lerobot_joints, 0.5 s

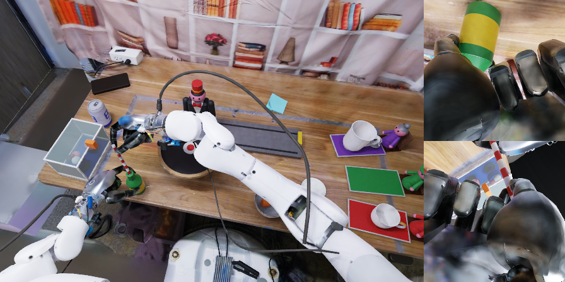R joints -13 0 -62 -93 -17 -29 39, 373 368 236, -56 68 -46, -82 -55 19, 5, tips 47 -160 232, 46 -174 232, 36 -145 142, 59 -145 137, 72 -151 118. L joints 115 56 -11 -114 5 -3 28, 352 349 56, 37 -55 -75, 83 55 1, 49, tips -47 145 226, -48 207 224, -21 160 127, 2 159 126, 18 171 111. Camera 30 28 884, 54 9 -84, 16 -99 0
{"right_j1.pos": -12.9, "right_j2.pos": 0.5, "right_j3.pos": -62.1, "right_j4.pos": -93.2, "right_j5.pos": -17.1, "right_j6.pos": -29.3, "right_j7.pos": 38.7, "right_grip.pos": 6, "right_thumb_x.pos": 46.8, "right_thumb_y.pos": -159.9, "right_thumb_z.pos": 231.8, "right_index_x.pos": 46.4, "right_index_y.pos": -173.9, "right_index_z.pos": 232.5, "right_middle_x.pos": 35.8, "right_middle_y.pos": -145.3, "right_middle_z.pos": 142.1, "right_ring_x.pos": 59.4, "right_ring_y.pos": -144.6, "right_ring_z.pos": 136.7, "right_little_x.pos": 71.9, "right_little_y.pos": -150.8, "right_little_z.pos": 118.3, "left_j1.pos": 115.0, "left_j2.pos": 56.1, "left_j3.pos": -10.9, "left_j4.pos": -113.7, "left_j5.pos": 5.3, "left_j6.pos": -2.8, "left_j7.pos": 27.7, "left_grip.pos": 52, "left_thumb_x.pos": -47.4, "left_thumb_y.pos": 145.1, "left_thumb_z.pos": 226.1, "left_index_x.pos": -47.9, "left_index_y.pos": 207.4, "left_index_z.pos": 223.9, "left_middle_x.pos": -20.8, "left_middle_y.pos": 159.7, "left_middle_z.pos": 126.7, "left_ring_x.pos": 1.9, "left_ring_y.pos": 159.5, "left_ring_z.pos": 126.4, "left_little_x.pos": 18.0, "left_little_y.pos": 171.4, "left_little_z.pos": 111.2}

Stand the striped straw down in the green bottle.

{"right_j1.pos": -17.7, "right_j2.pos": -6.5, "right_j3.pos": -63.2, "right_j4.pos": -101.0, "right_j5.pos": -18.1, "right_j6.pos": -24.1, "right_j7.pos": 31.7, "right_grip.pos": 0, "right_thumb_x.pos": 46.8, "right_thumb_y.pos": -159.8, "right_thumb_z.pos": 231.8, "right_index_x.pos": 46.4, "right_index_y.pos": -173.6, "right_index_z.pos": 232.3, "right_middle_x.pos": 35.8, "right_middle_y.pos": -145.3, "right_middle_z.pos": 142.1, "right_ring_x.pos": 59.4, "right_ring_y.pos": -144.6, "right_ring_z.pos": 136.7, "right_little_x.pos": 71.9, "right_little_y.pos": -150.8, "right_little_z.pos": 118.3, "left_j1.pos": 115.2, "left_j2.pos": 56.2, "left_j3.pos": -11.1, "left_j4.pos": -113.8, "left_j5.pos": 5.1, "left_j6.pos": -1.7, "left_j7.pos": 27.3, "left_grip.pos": 2, "left_thumb_x.pos": -47.4, "left_thumb_y.pos": 144.9, "left_thumb_z.pos": 226.1, "left_index_x.pos": -47.9, "left_index_y.pos": 207.3, "left_index_z.pos": 223.9, "left_middle_x.pos": -20.8, "left_middle_y.pos": 159.7, "left_middle_z.pos": 126.7, "left_ring_x.pos": 1.9, "left_ring_y.pos": 159.5, "left_ring_z.pos": 126.4, "left_little_x.pos": 18.0, "left_little_y.pos": 171.4, "left_little_z.pos": 111.2}
